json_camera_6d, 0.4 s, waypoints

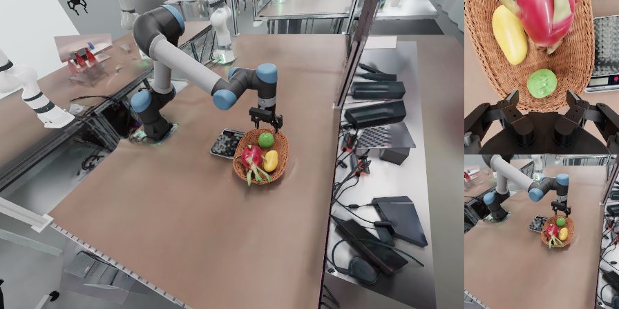R 165 -120 915, 12 65 75, -86 -31 41, 85. Camera 747, -13 -65 -75
{"arm": {"position": [0.165, -0.120, 0.915], "rotation": [-0.497, 0.694, -0.522, -0.860, -0.310, 0.407], "gripper": 0.085}}

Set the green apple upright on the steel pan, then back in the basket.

{"arm": {"position": [0.164, -0.127, 0.905], "rotation": [-0.497, 0.694, -0.522, -0.858, -0.304, 0.413], "gripper": 0.085}}
